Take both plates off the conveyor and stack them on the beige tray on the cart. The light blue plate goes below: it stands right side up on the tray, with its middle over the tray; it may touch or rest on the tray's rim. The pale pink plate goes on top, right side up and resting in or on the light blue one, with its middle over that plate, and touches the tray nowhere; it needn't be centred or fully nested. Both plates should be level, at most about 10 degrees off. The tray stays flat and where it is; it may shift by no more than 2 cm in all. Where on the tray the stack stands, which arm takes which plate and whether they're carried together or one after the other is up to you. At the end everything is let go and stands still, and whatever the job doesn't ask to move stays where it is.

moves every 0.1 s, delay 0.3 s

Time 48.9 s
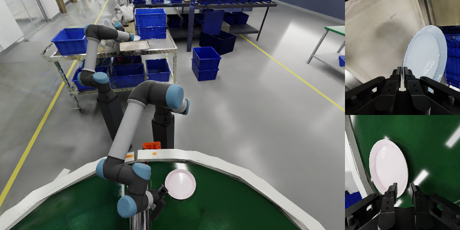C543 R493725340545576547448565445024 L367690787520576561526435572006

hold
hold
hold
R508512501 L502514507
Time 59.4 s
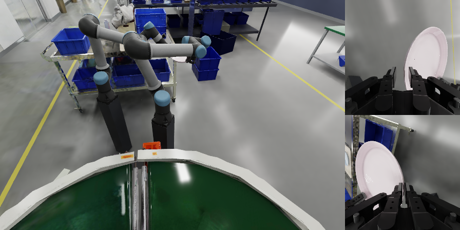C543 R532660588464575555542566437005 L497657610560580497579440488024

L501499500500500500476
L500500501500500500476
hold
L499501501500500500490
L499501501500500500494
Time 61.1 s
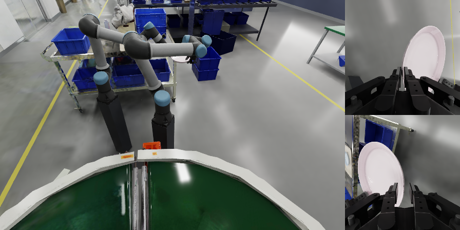C543 R533658587463575554541566437023 L497658610561580497579440488006

R518458469 L459507558500487499494
R513470477 L449509572500484499494
R508480485 L441510582499482499494
R505489492 L436511589499481499494
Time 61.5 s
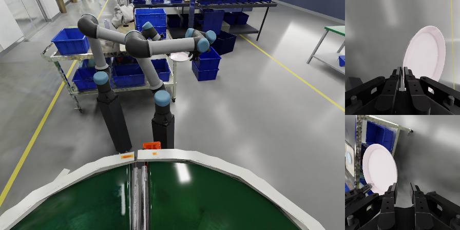C543 R538648579464575555541566437024 L492659617561580500579440492006

R502495496 L433512593499480498494
R501498498 L432512595499479498494
L431512595500479498494
L431513596500479499494
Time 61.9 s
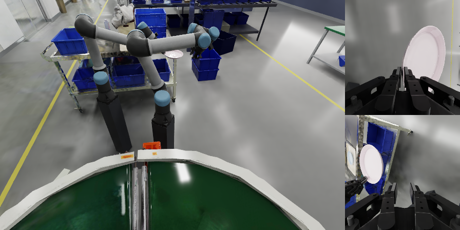C543 R540642575464576555541566437024 L477662638560579509579439505006

L430514596500479499494
L430515596500479499494
L430515596499479499494
L431514597500479498494
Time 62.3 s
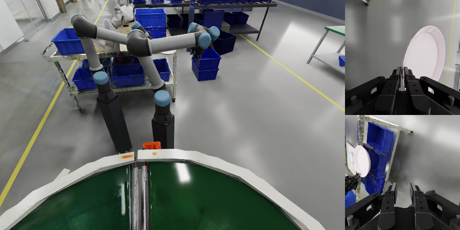C543 R540642575464575555541566437024 L460665662559578520576438519006

L431513597500479498494
L432513598500479498494
L432513598500479499494
L431513598500479499494
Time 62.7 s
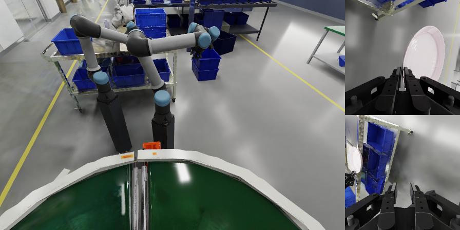C543 R540642575464575555541566437024 L443670685555578530571438532006

L431513598500479499494
L431513598500479498494
L431513598500479498494
L431513598500478498494
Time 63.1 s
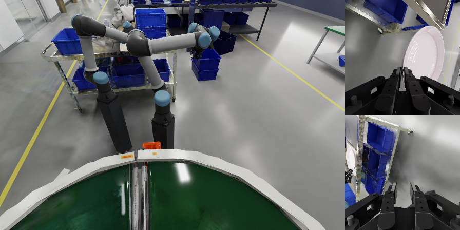C543 R540642575464576555542566437024 L428673705550578538565437543006

L431513598500478498494
L431514599501478499494
L430514599501478499494
L430514599501479499494
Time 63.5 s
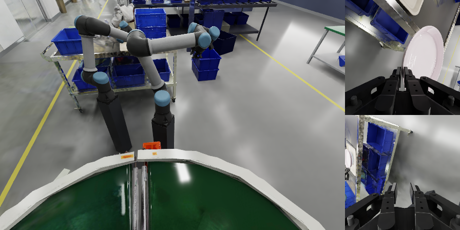C543 R540642575464576555542566437024 L412676728544577546556437554006

L430514598501479499494
L430514598500479499494
L430514598500479499494
L435513591500481499494
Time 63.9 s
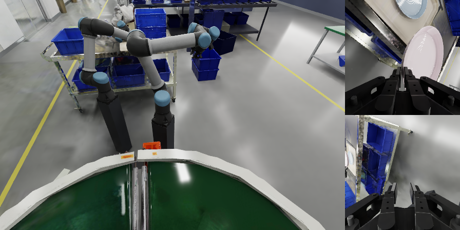C543 R540642575464576555541566437024 L395680752536577553544436563006

L440513584500483499494
L451510567500488499494
L461508553500492499494
L475505535500496500494
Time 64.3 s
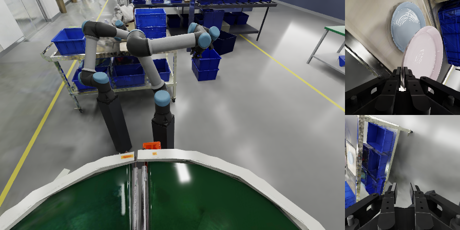C543 R540642575464576555541566437024 L378683774527576559533436569006

L485503522
L492502512
L497501506
L499500503
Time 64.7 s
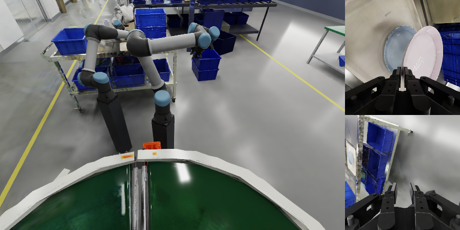C543 R540642575464576555541566437024 L368686788522576561527435571006

L500499502
hold
hold
hold
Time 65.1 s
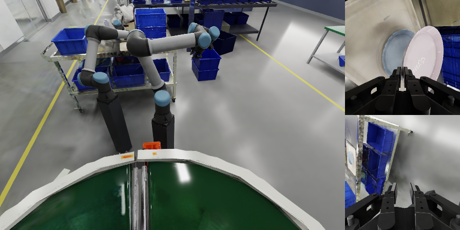C543 R540642575464576555541566437024 L366686790522576561527435572006

hold
hold
L502516504502500499494
L504532507503500499494
